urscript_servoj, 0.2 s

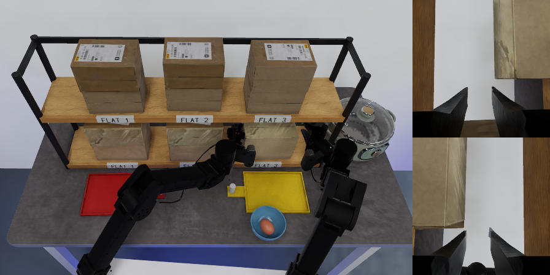R joints -23 104 56 46 -50 -92, 490 -374 196, 89 44 -7, 7 1 100, 28. L joints -50 130 97 34 -29 90, 480 -145 197, 92 -37 -7, -7 -1 -100, 28. Camera -246 -16 1084, 61 -1 -79, 2 -100 2
servoj([-0.4055, 1.8077, 0.9705, 0.8043, -0.8753, -1.5975]) # right
rq_move(176) # right
servoj([-0.8770, 2.2747, 1.6843, 0.5868, -0.5115, 1.5717]) # left
rq_move(178) # left

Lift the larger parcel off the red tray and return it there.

servoj([-0.4058, 1.8072, 0.9705, 0.8030, -0.8782, -1.5977]) # right
rq_move(175) # right
servoj([-0.8752, 2.2777, 1.6866, 0.5872, -0.5119, 1.5717]) # left
rq_move(174) # left
